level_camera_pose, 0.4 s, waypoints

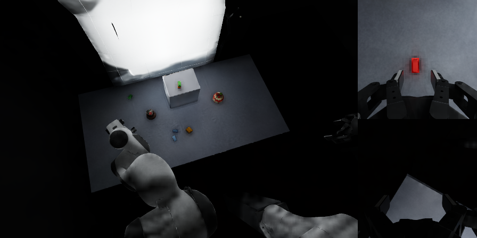R 695 748 195, -13 99 10, -65 0 -76, 85. L -300 951 214, -21 94 25, 77 0 64, 45. Camera 1009, 0 95 32, 100 0 0
R674687299487599510435500424085 L425738304479594525577500564045

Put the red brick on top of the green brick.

L422742306478594527577500564045
